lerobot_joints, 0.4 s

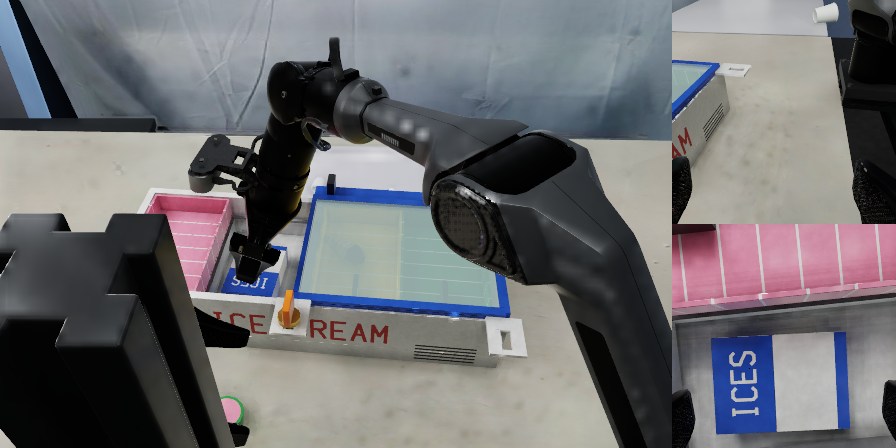R joints 39 133 -116 17 65 -49, 372 64 88, 3 30 -95, 99 -13 -1, 99. L joints -22 80 -9 70 -65 -23, 131 49 153, 14 -95 -27, -99 -13 -4, 88. Camera -157 -48 592, 75 2 -66, 3 -100 0
{"right_j1.pos": 38.7, "right_j2.pos": 133.5, "right_j3.pos": -115.7, "right_j4.pos": 16.8, "right_j5.pos": 65.3, "right_j6.pos": -49.1, "right_grip.pos": 99, "left_j1.pos": -22.1, "left_j2.pos": 79.8, "left_j3.pos": -9.3, "left_j4.pos": 70.4, "left_j5.pos": -64.6, "left_j6.pos": -23.3, "left_grip.pos": 88}

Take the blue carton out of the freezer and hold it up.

{"right_j1.pos": 39.7, "right_j2.pos": 136.0, "right_j3.pos": -113.7, "right_j4.pos": 17.1, "right_j5.pos": 60.9, "right_j6.pos": -49.7, "right_grip.pos": 100, "left_j1.pos": -22.1, "left_j2.pos": 79.8, "left_j3.pos": -9.3, "left_j4.pos": 70.4, "left_j5.pos": -64.6, "left_j6.pos": -23.3, "left_grip.pos": 88}
